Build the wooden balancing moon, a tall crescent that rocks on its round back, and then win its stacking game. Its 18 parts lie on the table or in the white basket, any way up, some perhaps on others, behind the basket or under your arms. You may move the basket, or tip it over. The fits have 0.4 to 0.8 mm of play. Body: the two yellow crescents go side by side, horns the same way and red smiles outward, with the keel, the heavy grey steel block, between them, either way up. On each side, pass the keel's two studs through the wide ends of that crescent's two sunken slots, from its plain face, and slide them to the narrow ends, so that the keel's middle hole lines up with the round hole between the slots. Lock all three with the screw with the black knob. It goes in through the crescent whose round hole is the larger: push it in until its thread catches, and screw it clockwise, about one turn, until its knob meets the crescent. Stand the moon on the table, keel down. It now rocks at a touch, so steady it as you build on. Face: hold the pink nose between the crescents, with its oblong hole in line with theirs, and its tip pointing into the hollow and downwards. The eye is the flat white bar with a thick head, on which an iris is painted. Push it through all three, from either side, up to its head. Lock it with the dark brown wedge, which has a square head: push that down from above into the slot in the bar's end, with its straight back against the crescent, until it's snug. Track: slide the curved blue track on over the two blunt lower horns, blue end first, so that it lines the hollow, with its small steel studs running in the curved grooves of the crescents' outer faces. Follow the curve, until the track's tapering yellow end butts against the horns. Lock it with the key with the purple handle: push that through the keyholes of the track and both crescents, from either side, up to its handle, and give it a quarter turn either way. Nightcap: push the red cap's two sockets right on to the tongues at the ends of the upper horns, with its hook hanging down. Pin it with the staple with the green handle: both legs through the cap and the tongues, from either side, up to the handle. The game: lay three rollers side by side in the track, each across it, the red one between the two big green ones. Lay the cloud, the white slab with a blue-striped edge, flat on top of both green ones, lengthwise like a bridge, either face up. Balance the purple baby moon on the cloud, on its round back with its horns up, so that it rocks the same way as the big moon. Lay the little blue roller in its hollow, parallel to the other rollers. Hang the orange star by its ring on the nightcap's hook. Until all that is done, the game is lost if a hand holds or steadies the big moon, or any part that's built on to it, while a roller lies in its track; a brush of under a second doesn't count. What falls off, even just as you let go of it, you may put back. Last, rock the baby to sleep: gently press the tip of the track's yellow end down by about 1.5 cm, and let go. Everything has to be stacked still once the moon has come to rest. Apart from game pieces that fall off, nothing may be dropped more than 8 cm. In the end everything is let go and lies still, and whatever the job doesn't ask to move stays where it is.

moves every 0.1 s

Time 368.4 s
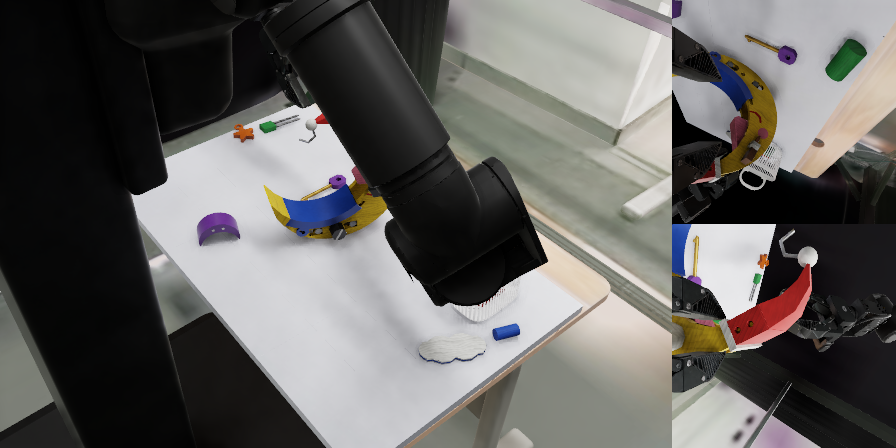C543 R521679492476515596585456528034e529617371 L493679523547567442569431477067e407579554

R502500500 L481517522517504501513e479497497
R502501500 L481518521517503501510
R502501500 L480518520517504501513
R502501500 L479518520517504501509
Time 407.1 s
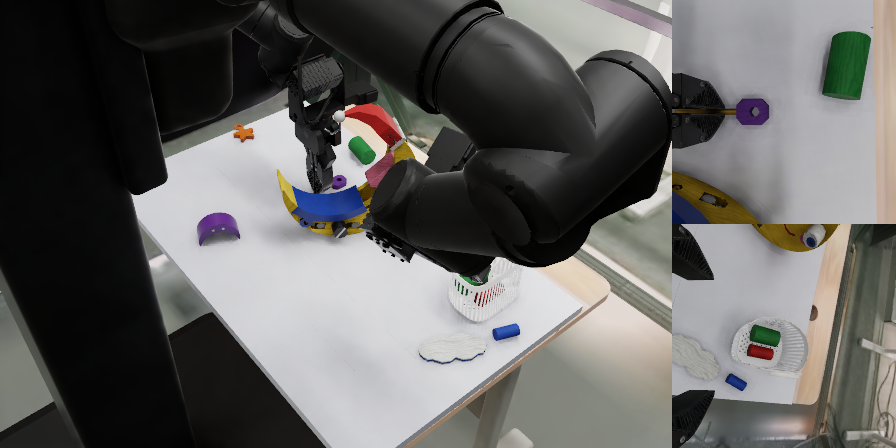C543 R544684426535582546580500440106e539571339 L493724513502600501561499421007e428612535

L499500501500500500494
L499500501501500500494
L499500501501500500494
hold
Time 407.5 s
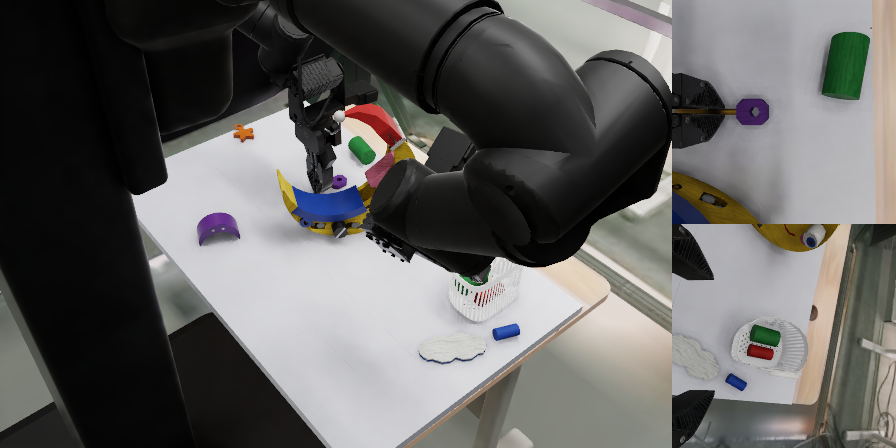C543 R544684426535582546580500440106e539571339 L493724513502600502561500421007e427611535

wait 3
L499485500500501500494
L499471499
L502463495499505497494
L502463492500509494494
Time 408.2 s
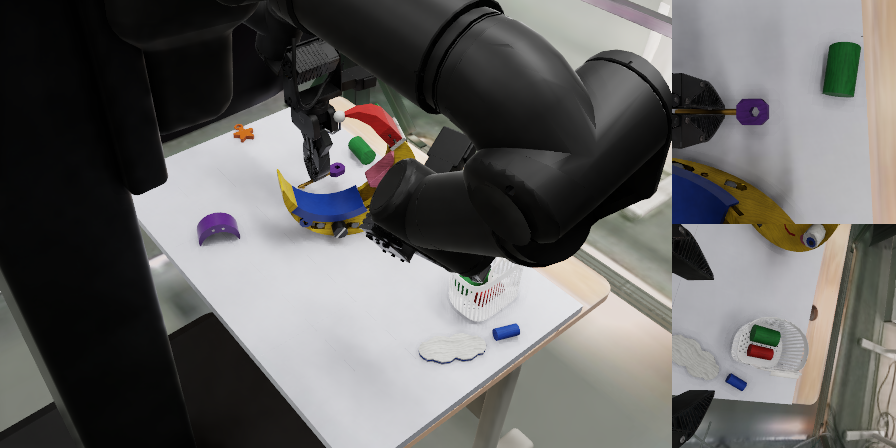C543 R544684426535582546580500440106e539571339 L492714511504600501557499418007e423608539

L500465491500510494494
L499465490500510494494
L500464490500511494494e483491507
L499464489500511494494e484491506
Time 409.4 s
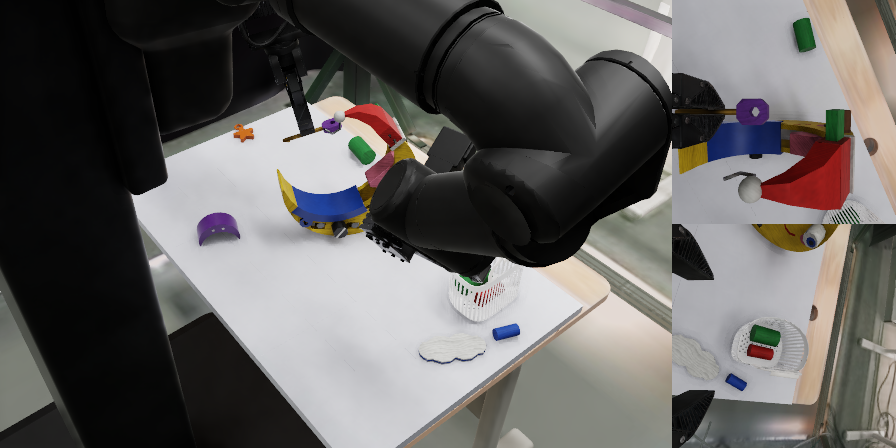C543 R544684426535582546580500440106e539571339 L488679499524597496519491402007e410595547

L501477494500506496494e493495502
L500477494500507496494e493496501
L497470490500510495494
L498464488500511494494
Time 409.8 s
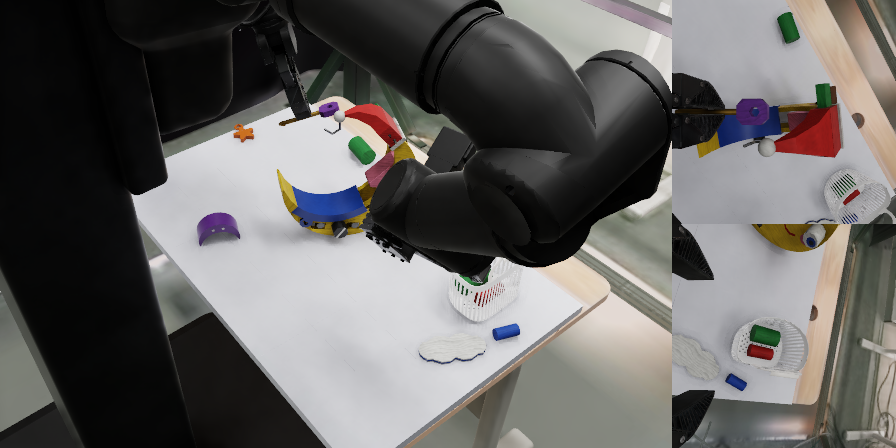C543 R544684426535582546580500440106e539571339 L487668496529595493507490401007e407592549

L500477494500506496494
L500478494500507495494
L498470490500510494494
L499464490501511494494
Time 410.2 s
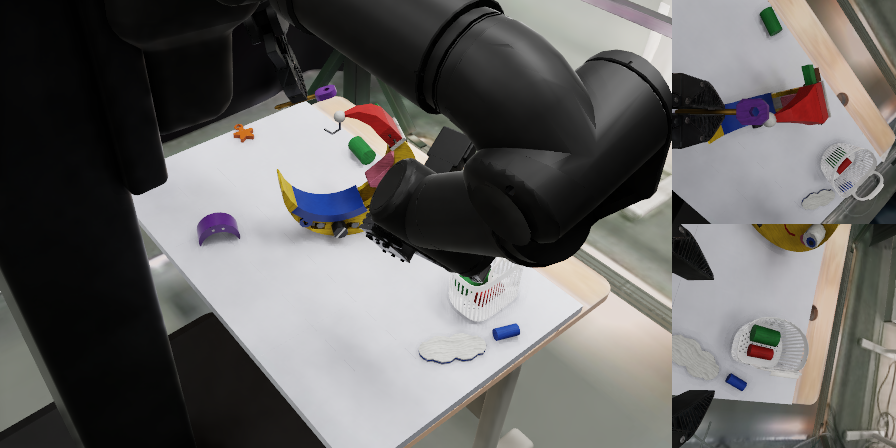C543 R544684426535582546580500440106e539571339 L486657492534593488494490401007e405588550

L498470487500513493494
L498475486501516491494
L496488485501517491494
L496498483500516490494
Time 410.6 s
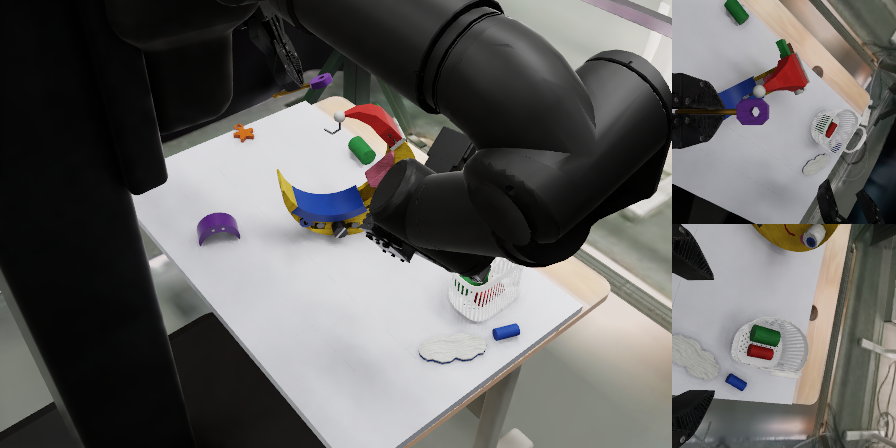C543 R544684426535582546580500440106e539571339 L485650486542589480470493405007e402584551

L493512482500516492494
L491521481500517493494
L490527480500516493494e479510489
L488530479499516493494e477509488
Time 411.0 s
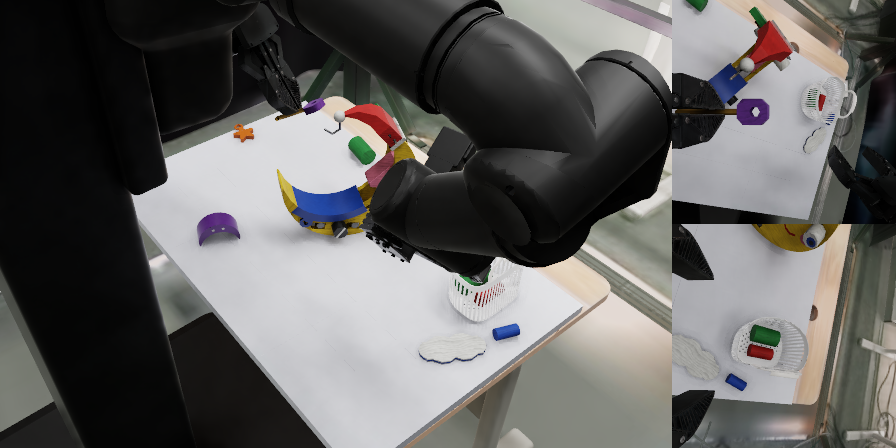C543 R544684426535582546580500440106e539571339 L484658479548583471448500415007e396586548

L489520484498509497494
R486496505501500507500 L489520486499509498494
R472493510501500514500 L494524485500513494494
R479491510501499510500 L490522487499510497494
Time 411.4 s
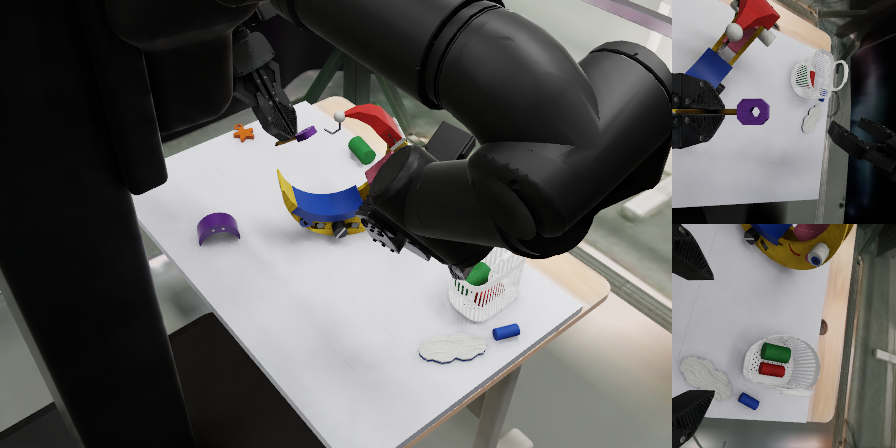C543 R537683428524585547579510440106e539569339 L482666474549579462435504424007e391588546

R480490511502499510500 L488524487499510498494
R472491511502500514500 L493526487500512495494
R480492510502500510500 L491523488500509497494
R479492510502500510500 L493523487500510496494
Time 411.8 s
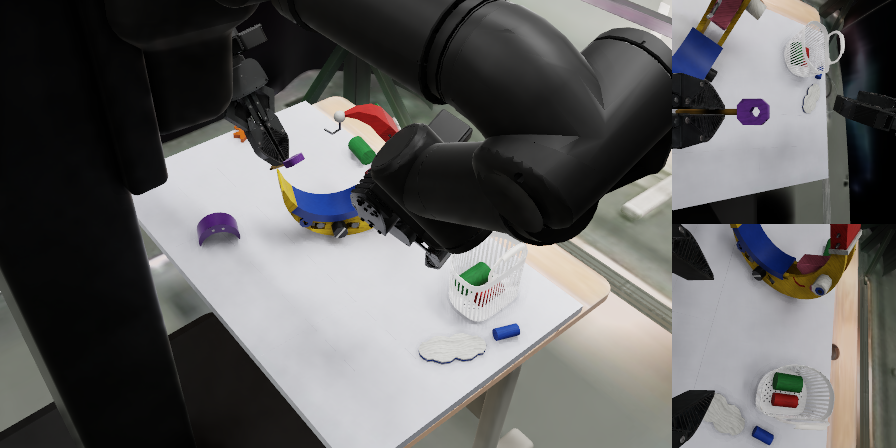C543 R528681432511586549577524441106e540568339 L479674470548576456426509434007e389589544

R472491511501500513500 L495526485500513494494
R479492510501499510500 L492523488500510497494
R479491512502500510500 L493523488500510496494
R472491513502500514500 L495526486500513494494
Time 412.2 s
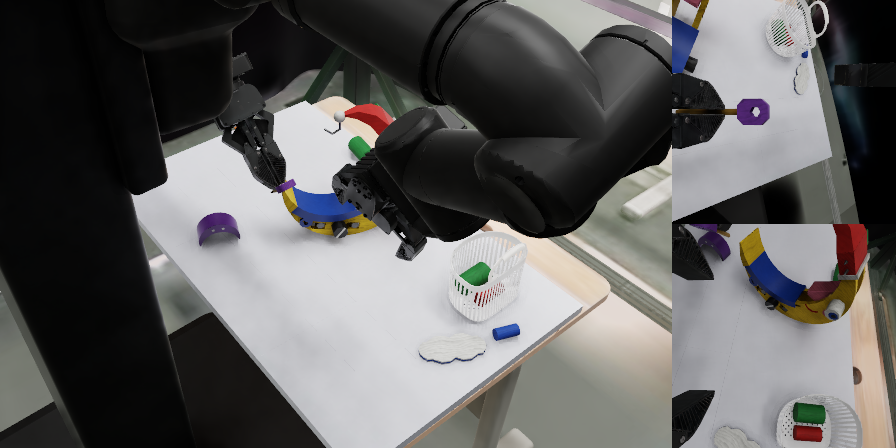C543 R515678435493586550570540441106e540568340 L478684463546572447416517449007e391593543

R477492511502499511500 L494523489500510497494
R480492511502500510500 L497511496500504499494
R472490512502500514500 L501502500
R478492511502500510500
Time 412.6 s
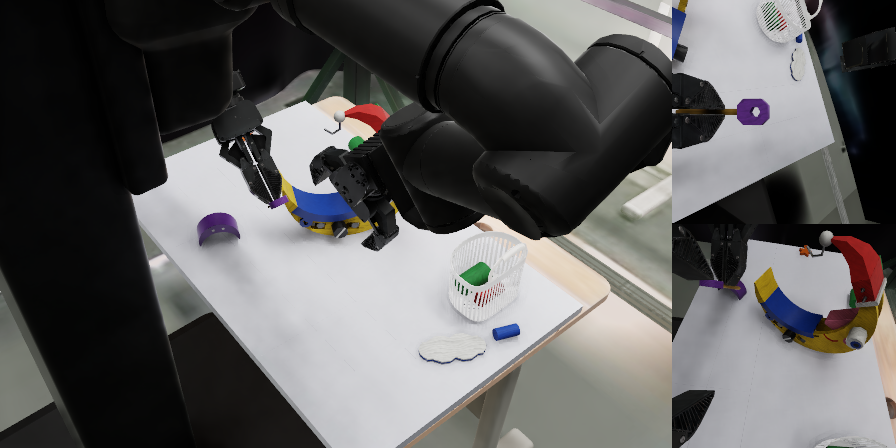C543 R504674439478583552562553442106e540571340 L476688461544571445413518454007e392595542

R480493511502500509500
R475492511502500512500
R478492510502500511500
R490496506501500505500
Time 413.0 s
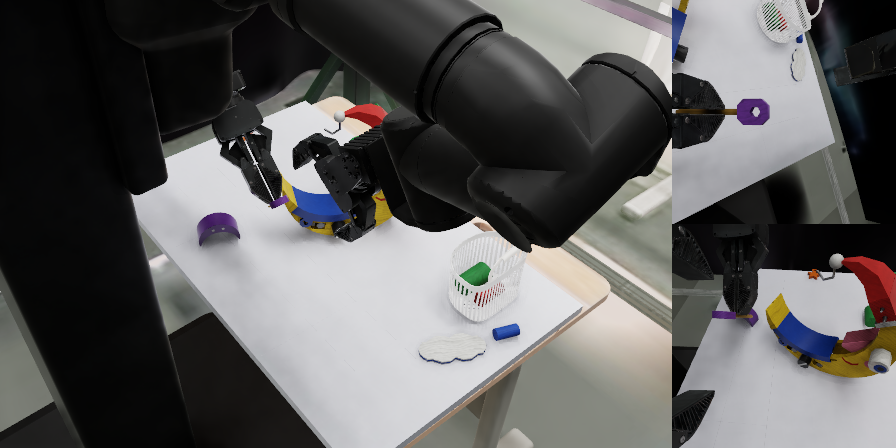C543 R495672443466577554553563443106e540574341 L476688461544571445413518455007e393595542

R492497505501500504500
R490496505501500506500
R489496505501500506500
R492497505501500504500
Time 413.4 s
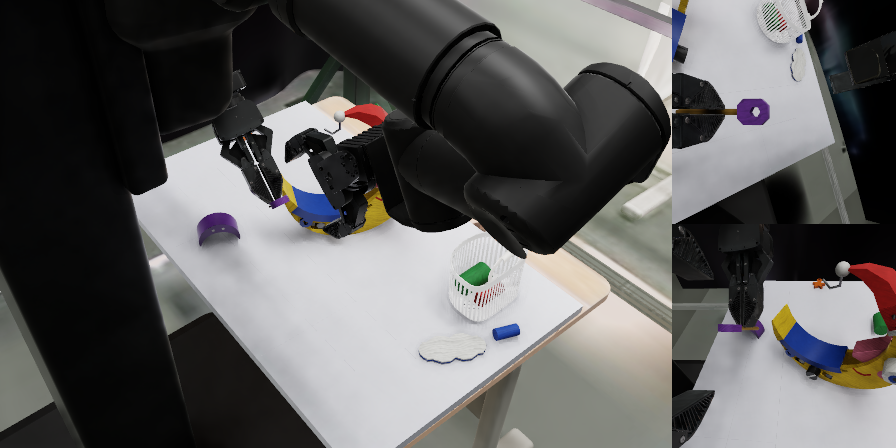C543 R491670445461574555548567444106e540576342 L477688462544571445413519455007e393596542

R493498504501500503500
R494498503500500503500
R493498502500500503500
R494498503501500503500
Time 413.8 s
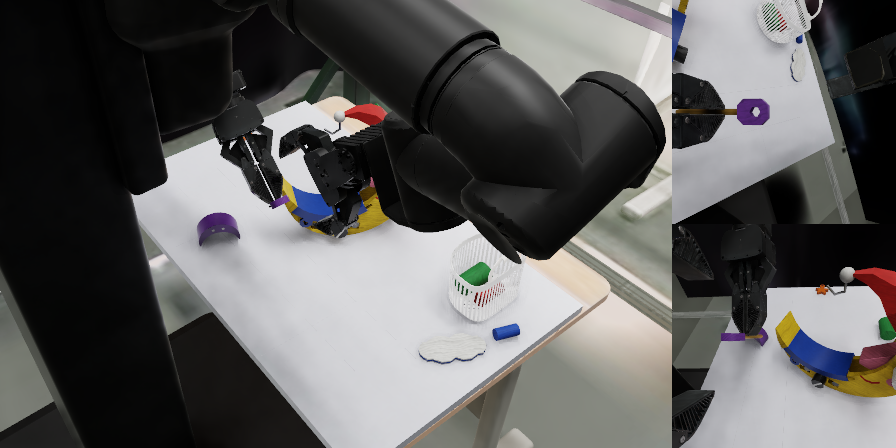C543 R488669446458572555545570445106e539578342 L477688462544571445413519455007e393596542

R494498502500500503500
R497499501
hold
hold
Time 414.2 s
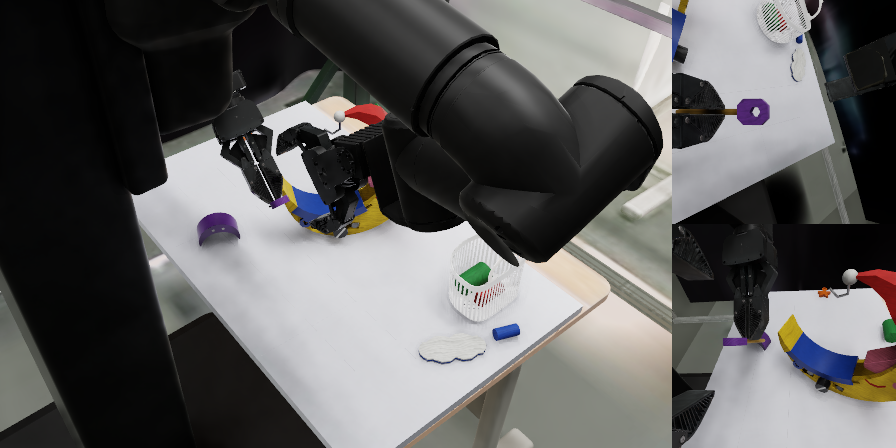C543 R487669446456571555544571444106e539579342 L477688462544571445413519455007e393596542

hold
hold
R499503502500500500478
R498506504500500500478
R497508505500500500460
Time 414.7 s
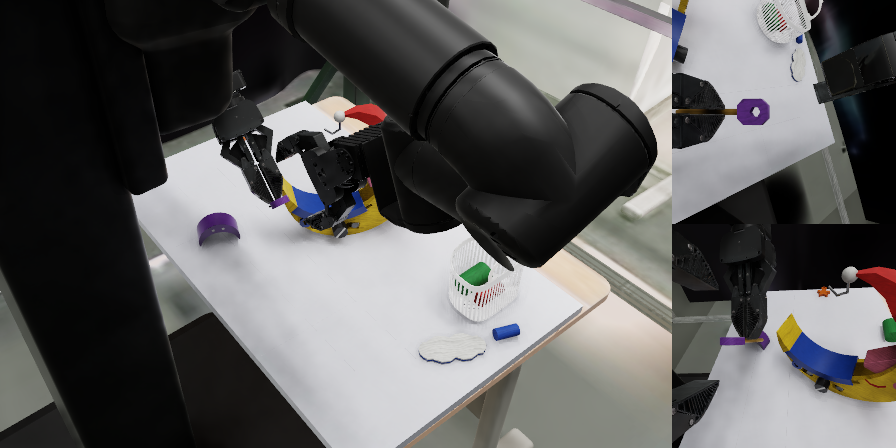C543 R487670447456571555544571444091e539580343 L477688462544571445413519455007e393596542

R496508505500500500469
R496507505500500500460
R496507505500500500469
R496508506500500500471
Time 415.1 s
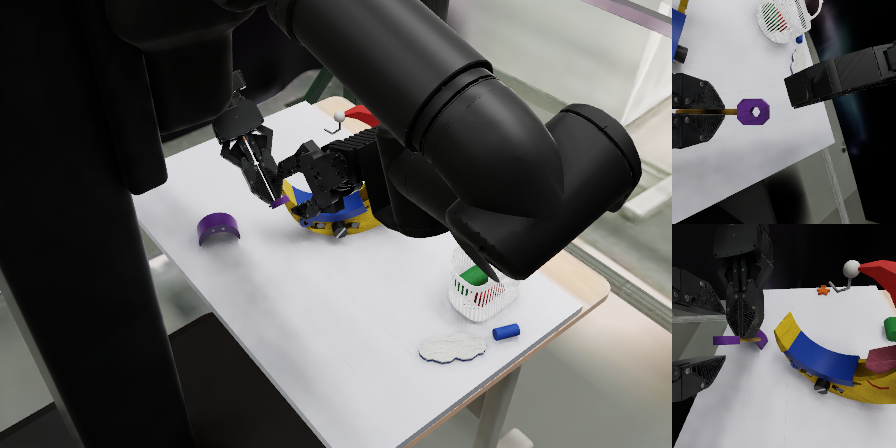C543 R485674450457571555544570444041e538586344 L477688462544571445413519455007e393596542

R496508506500500500483
R495509506500500499492
R495509506
R495506505
